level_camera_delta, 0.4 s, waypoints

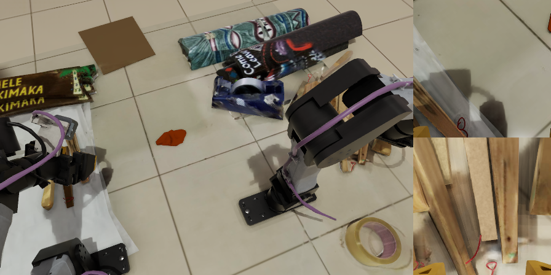R 426 582 352, 10 92 37, 92 5 -38, 41. L -302 539 270, 18 74 64, 96 0 -27, 65. Camera 697, -1 86 50, 100 1 0

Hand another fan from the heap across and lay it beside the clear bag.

R507499473520493487501 L500500500500500500501
